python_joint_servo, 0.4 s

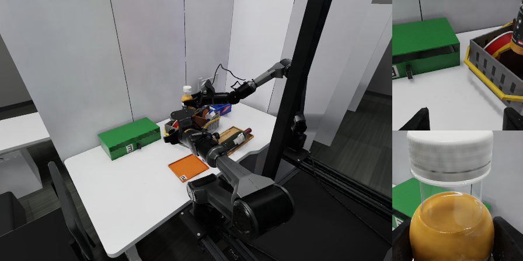R joints 49 104 -61 21 -30 -18, 390 53 264, 79 59 -16, 60 -80 0, 52. L joints -16 28 -16 -9 16 9, 217 239 245, 87 -27 -41, -29 -96 1, 49. Camera -306 599 662, 64 -55 -54, -65 -76 0
right.servo_j([0.856, 1.812, -1.065, 0.374, -0.523, -0.313])
right.gripper.move(0.052)
left.servo_j([-0.271, 0.483, -0.288, -0.153, 0.275, 0.157])
left.gripper.move(0.049)

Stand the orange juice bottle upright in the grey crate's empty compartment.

right.servo_j([0.849, 1.967, -0.982, 0.266, -0.726, -0.184])
right.gripper.move(0.011)
left.gripper.move(0.050)
